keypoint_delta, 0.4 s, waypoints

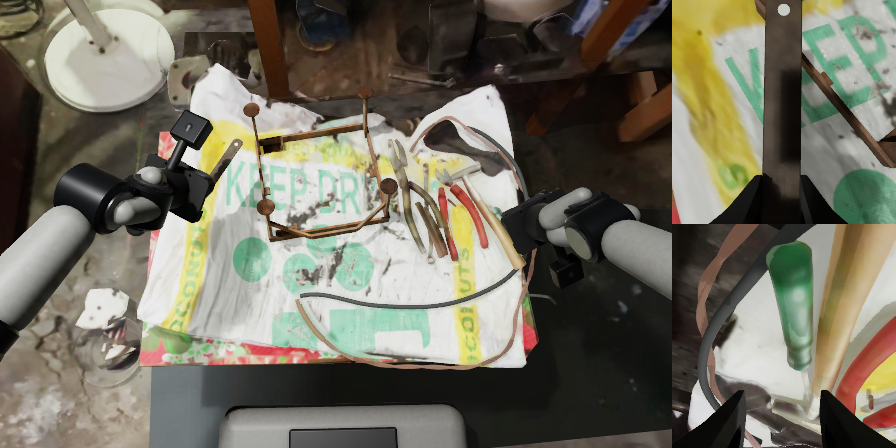R 313 759 310, -1 89 45, -87 21 -44, 34. L -208 684 334, 25 85 47, 88 0 -47, 17. Camera 833, 0 93 37, 100 0 0

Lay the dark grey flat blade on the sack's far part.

R500500500504499502496501498 L505573545460500525486499501
